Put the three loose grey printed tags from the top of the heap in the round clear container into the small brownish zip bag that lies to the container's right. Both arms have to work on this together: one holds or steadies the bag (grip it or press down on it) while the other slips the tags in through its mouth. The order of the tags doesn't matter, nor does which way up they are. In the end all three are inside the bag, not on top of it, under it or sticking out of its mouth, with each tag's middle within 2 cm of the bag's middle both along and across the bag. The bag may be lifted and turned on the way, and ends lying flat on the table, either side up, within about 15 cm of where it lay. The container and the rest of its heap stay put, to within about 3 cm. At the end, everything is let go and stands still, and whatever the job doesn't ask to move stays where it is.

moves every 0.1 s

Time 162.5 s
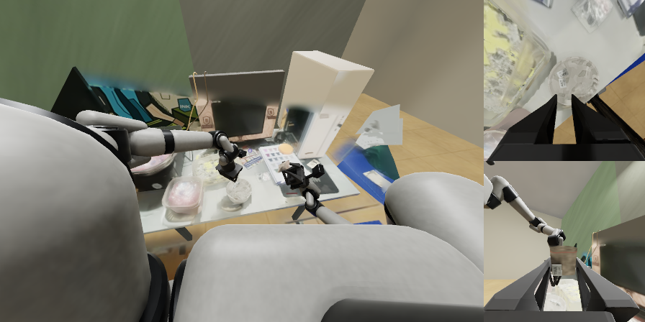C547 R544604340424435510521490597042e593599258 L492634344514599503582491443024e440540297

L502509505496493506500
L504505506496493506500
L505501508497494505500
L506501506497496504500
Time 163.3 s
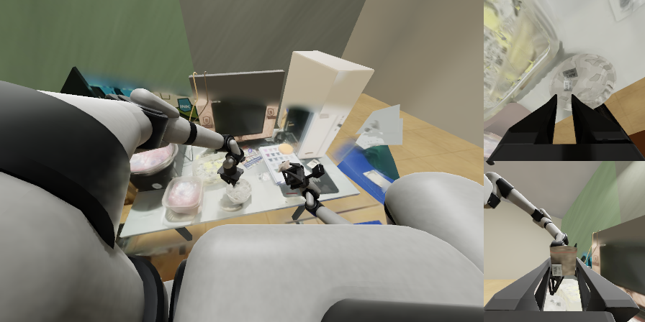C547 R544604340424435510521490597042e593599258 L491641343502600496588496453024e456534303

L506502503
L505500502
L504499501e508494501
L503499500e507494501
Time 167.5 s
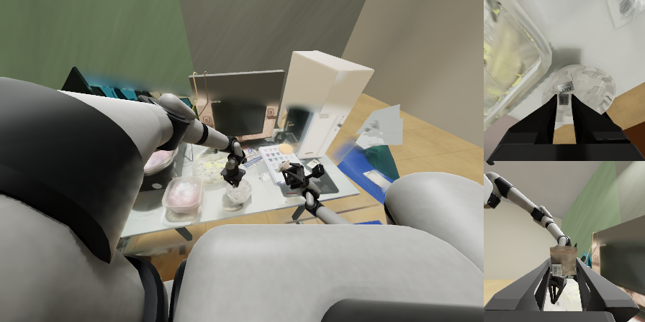C547 R544604340424435510521490597042e593599258 L494647345507599492588490454024e464536306

hold
hold
L500500500500500500495
L500501500500500500495
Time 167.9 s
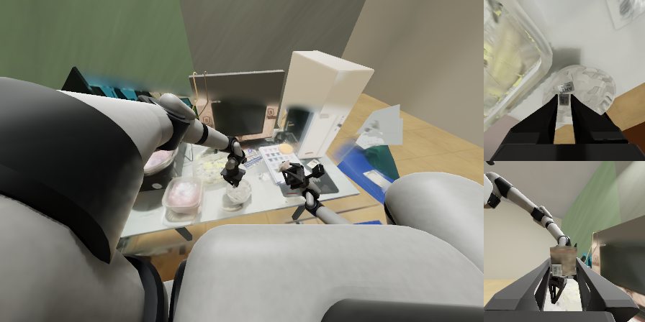C547 R544604340424435510521490597042e593599258 L494647345507599492588490455020e464536306

L501500499500500500495
L501499499500500500495
L500499500500500500495
L499500500500500500495
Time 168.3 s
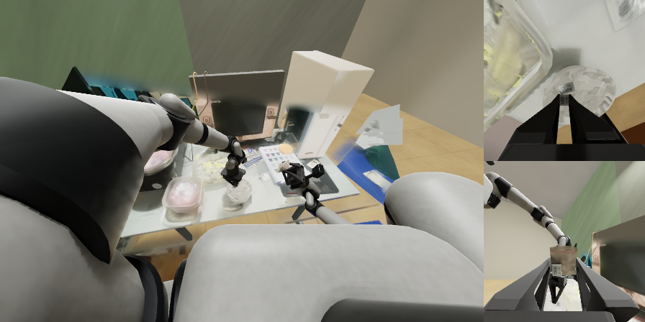C547 R544604340424435510521490597042e593599258 L495647346507599492589490455014e464536306

L500500499500500500495
L500499499500500500495
L500499500500500500509
hold
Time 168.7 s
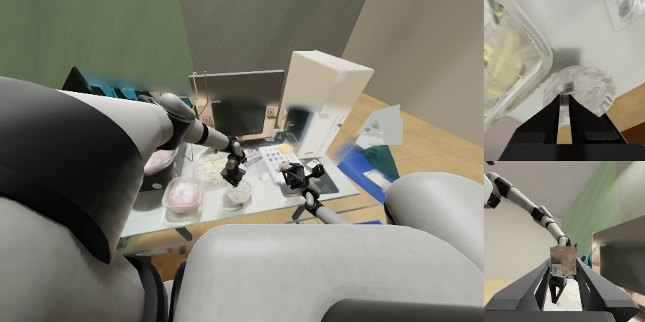C547 R544604340424435510521490597042e593599258 L495647346508599492589490455014e464535306

hold
hold
R500499500498499500500 L499491500
R500499500496497500500 L499483501
R501498500494496500500 L502471501503505495500
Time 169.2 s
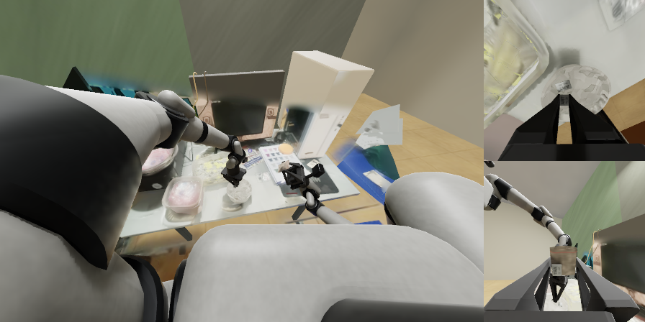C547 R544604340424436510519493598042e594598258 L496644345509599492587488453014e463533305

R501499500493495500500 L502462503507510490500
R501498501494495501500 L504459505508512489500
R501498501495496501500 L506460506508510491500
R500498500496497501500 L508468505506507493500
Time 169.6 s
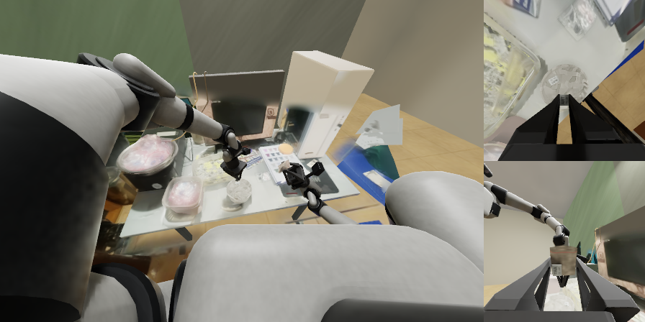C547 R544604340424436510513500599042e596596258 L499630345523597498577481439014e457521300

R500499500496497500500 L512470503505508492500
R500498501495497500500 L516468503506509491500
R500497501496497501500e501499497 L514471503506508492500
R500498501496497501500e500500496 L516472504506508492500e489488491
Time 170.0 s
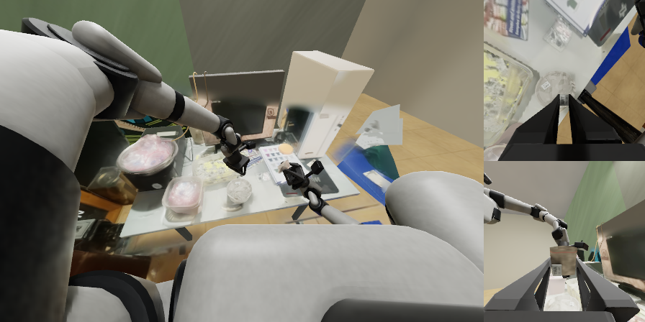C547 R544604340424436510508506599042e598595258 L505621345533594501567477429014e454514297

R501499501496497500500 L521470503507509491500e488489491
R499500499496497500500 L520474502506507492500
L519475502505508492500
L523472504506510491500
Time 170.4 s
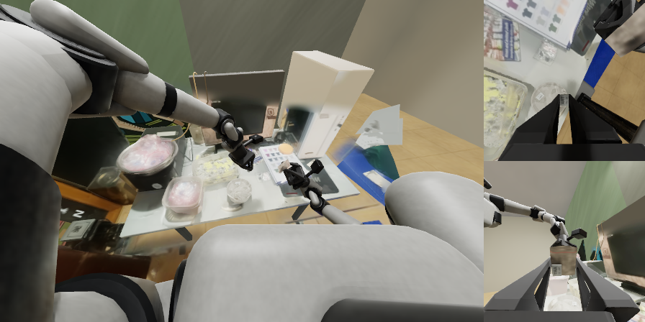C547 R544604340424436510505509599042e598595257 L514612344545589502554475420014e451511294

L522474504506508492500
L522476503506508492500
L525476501506509490500
L523477502506508492500
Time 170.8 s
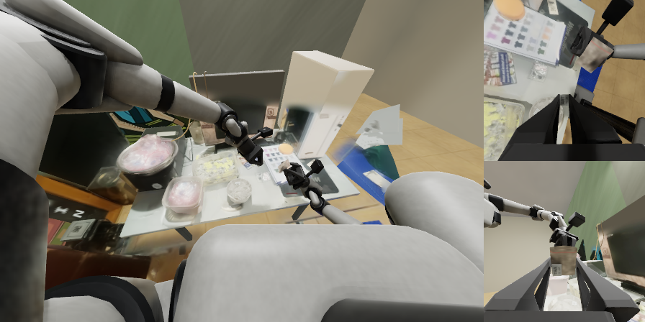C547 R544604340424436510505510599042e598595257 L524604345556583502541475412014e451509293

L524477502506508492500
L528477501506510491500e496502501
Re497503497 L526479501505508492500e496504502
Re497503496 L525484500505508491500
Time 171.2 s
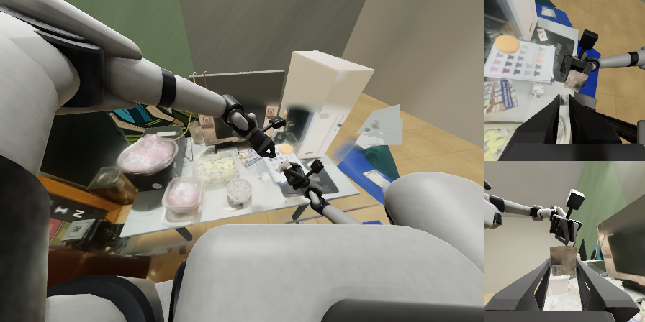C547 R544604340424436510505510599042e598595257 L535595346566575502527479406014e451509293

L526487498505509491500
R498498500 L525487498504508492500
R499498500 L529487499505509492500
L528491499505509491500
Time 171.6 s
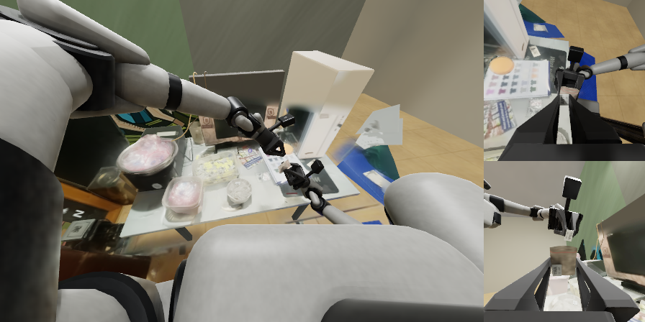C547 R544604340424436511505510599042e598596256 L545591344574567497512483402014e452512295

L525493499504508492500
L513496501502504496500
L511499502503504495500
L512502502504506493500e498516507
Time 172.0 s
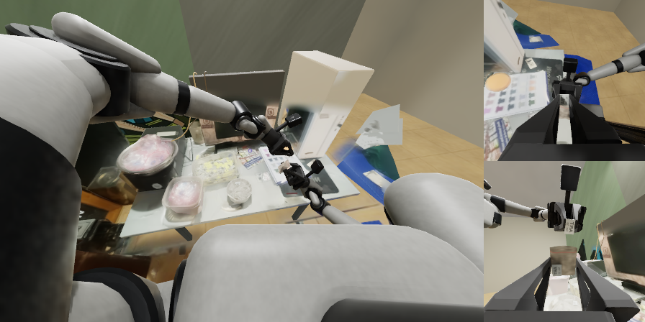C547 R544604340424436511505510599042e598596256 L551591343579561494502487401014e453515298

L511504500504506494500
L509503500503505495500
L506501501502503496500
L500502502
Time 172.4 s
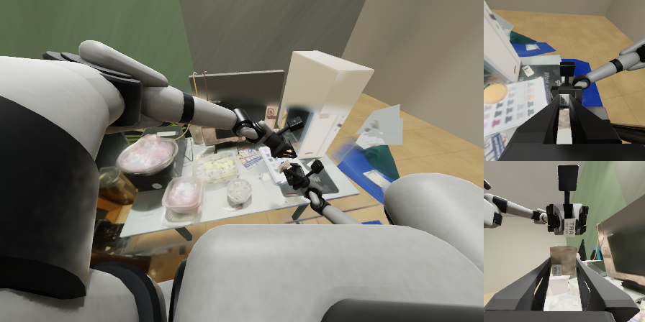C547 R544604340424436511505510599042e598596256 L554593343582556491495490401014e453520300

L497503502
L495504503
L494504503
L495502503
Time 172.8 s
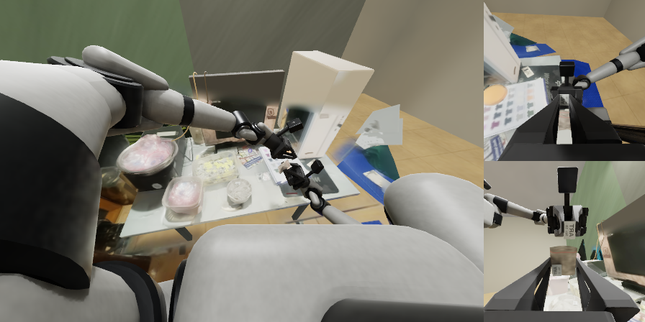C547 R544604340424436511505510599042e598596256 L554593343583555490495491401014e453521300

L496501503
L498499503
L498499503
L498499503
L498499503
L498499503
L498499502
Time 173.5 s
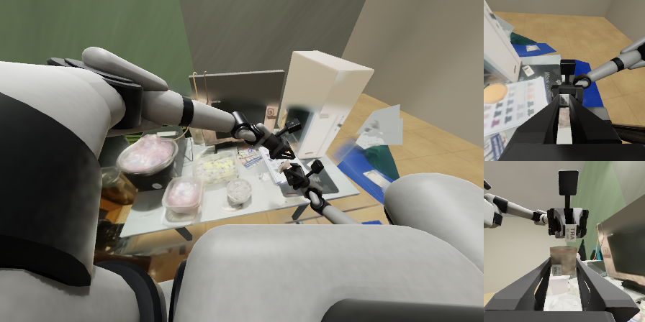C547 R544604340424436511505510599042e598596256 L553594343583556491495491401014e453521300

hold
hold
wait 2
L498502498
L496504496
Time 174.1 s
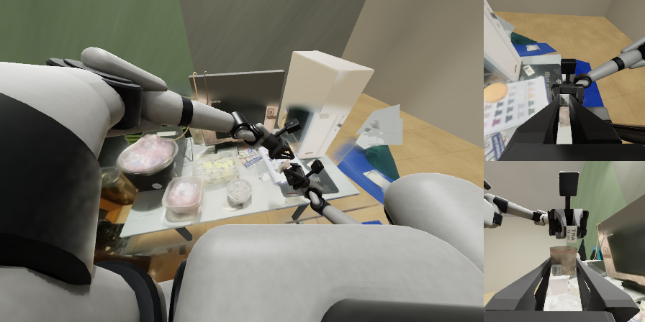C547 R544604340424436511505510599042e598596256 L552595343583556491496491401014e452522300

L497502497
L497503497
L498504497
L498504497
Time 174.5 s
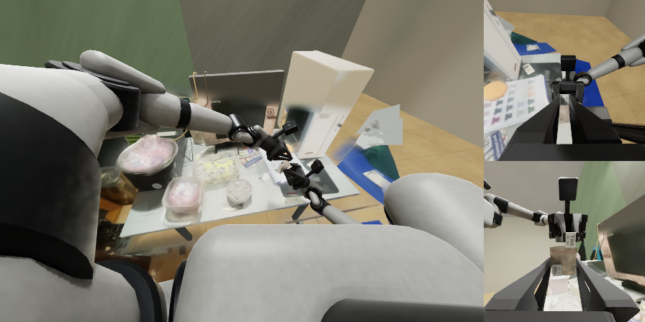C547 R544604340424436511505510599042e598596256 L551596343582556491495491401014e451522300

L498503498
L499502499
hold
hold
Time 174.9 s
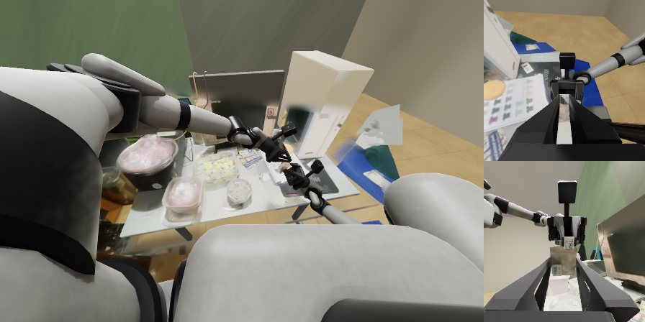C547 R544604340424436511505510599042e598596256 L550597342583556491495491401014e451523300

hold
hold
L500499500500500500514
L500499500500500500509
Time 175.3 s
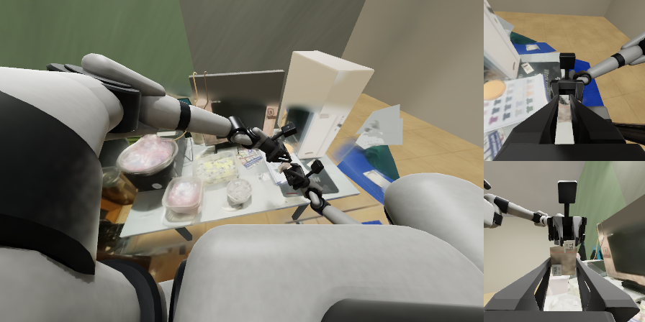C547 R544604340424436511505510599042e598596256 L550597342583556491495491401021e451523300

hold
hold
hold
hold
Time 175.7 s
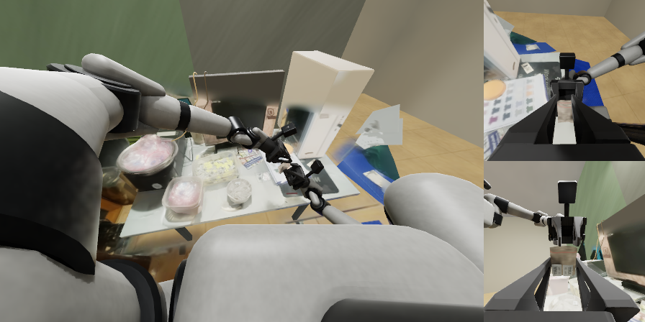C547 R544604340424436511505510599042e598596256 L550597342583556491495491401024e451522299

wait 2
L486494502500502506500
L471490503500503512500
L467489506500503513500
L468495506501502512500
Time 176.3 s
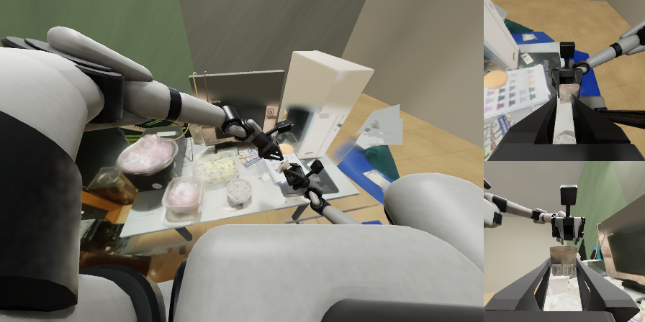C547 R544604339424436510505510599042e598596256 L541596343575566488493490401024e450516297

L467503504500503512500
L462506506500503513500
L472501508501501508500
L476505507501502508500e496498497
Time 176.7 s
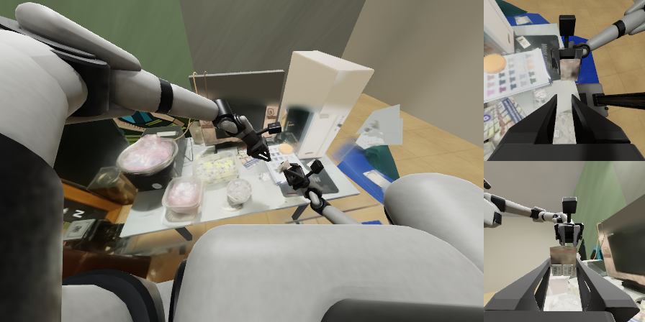C547 R544604339424436510505510599042e598596256 L529599345564576485491489401024e449513294

L473513505500503510500e497501500
L467518506499502512500
L478511505499501508500
L480515503499502509500
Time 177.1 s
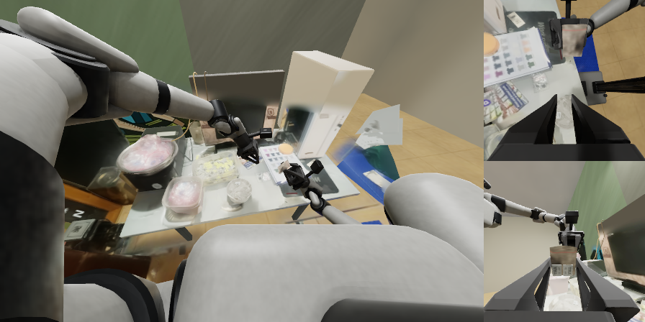C547 R544604339424436510505510599042e598596256 L519605347553583484489488401024e449513295

L478519503500503510500
L474525503500503512500
L482517502499502508500
L486518502499502508500
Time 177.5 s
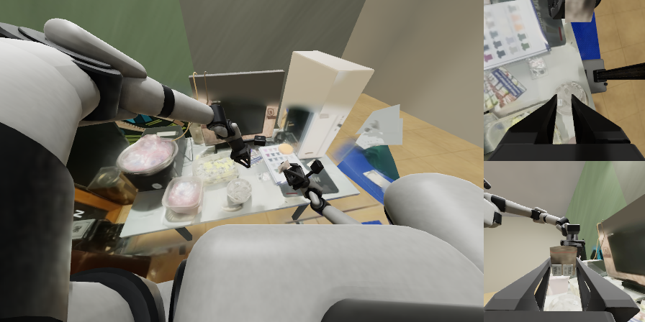C547 R544604339424436510505510599042e598596256 L510613349541589483487487402024e451515296

L483524502499503510500
L479531502499503512500
L487521500498502508500
L491521500499502508500e506512508
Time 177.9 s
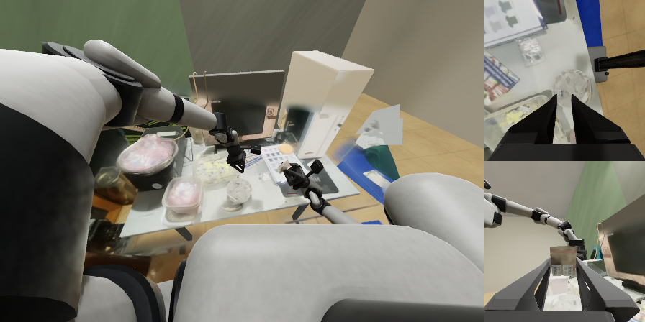C547 R544604339424436510505510599042e598596256 L503623350528594481485485402024e454519299

L489525501500503511500e508515509
L490529500499503511500
L496518500499502507500
L498514500499502507500
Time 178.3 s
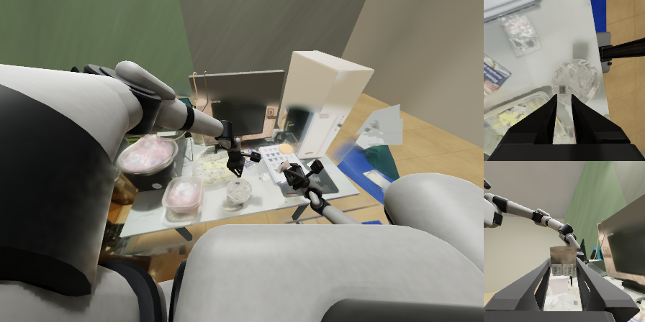C547 R544604339424436510505510599042e598596256 L500632350516597481484484403024e458525302

L496514501499502509500
L498515499499502509500
L502511498499502507500
L500508499499501505500
